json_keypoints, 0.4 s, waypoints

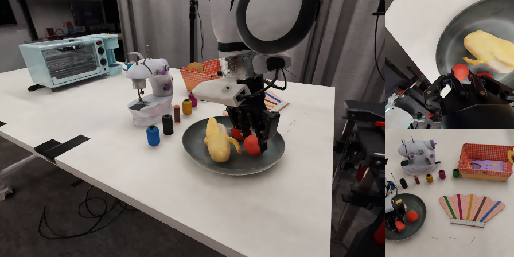R 430 70 35, -23 -2 -97, 81 -56 -18, 42. Camera 390 518 320, 36 -80 -49, -92 -39 -3
{"arm": {"points": [457.8, 72.4, 151.4, 404.5, 86.9, 40.4, 455.0, 52.1, 29.1]}}

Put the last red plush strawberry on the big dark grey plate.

{"arm": {"points": [456.5, 72.0, 152.0, 419.2, 75.3, 37.4, 436.9, 63.1, 33.4]}}
